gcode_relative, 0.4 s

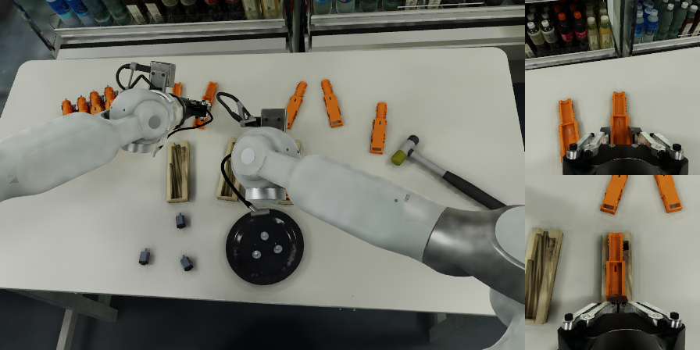R 537 -117 22, 31 0 -95, -1 -100 -1, 0. L 736 79 15, 60 -12 -79, -20 -98 0, 26. Camera 154 -205 872, 42 15 -90, 6 -99 -13

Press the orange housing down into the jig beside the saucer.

T1 G91 G1 X-11.3 Y-0.5 Z25.0 A0.0 B-5.6 C0.0 S16.1
T2 G91 G1 X0.0 Y0.0 Z0.0 A0.0 B0.0 C0.0 S12.5
